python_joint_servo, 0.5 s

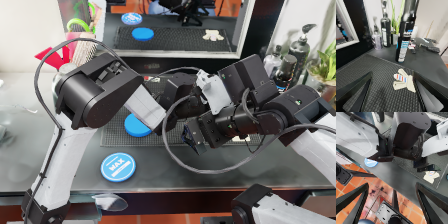R joints 34 39 51 -63 -2 1, 155 -116 207, 50 39 -77, 57 -82 -4, 98. L joints -47 123 62 47 18 1, 345 -216 96, 40 -89 -23, -90 -43 6, 84. Camera -253 4 699, 68 -7 -73, -5 -100 5
right.servo_j([0.591, 0.676, 0.896, -1.105, -0.040, 0.012])
right.gripper.move(0.098)
left.servo_j([-0.820, 2.146, 1.078, 0.825, 0.319, 0.010])
left.gripper.move(0.084)

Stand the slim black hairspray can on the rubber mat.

right.servo_j([0.597, 0.694, 0.933, -1.106, -0.011, -0.004])
left.servo_j([-0.878, 2.424, 1.394, 1.033, 0.426, 0.003])
left.gripper.move(0.083)
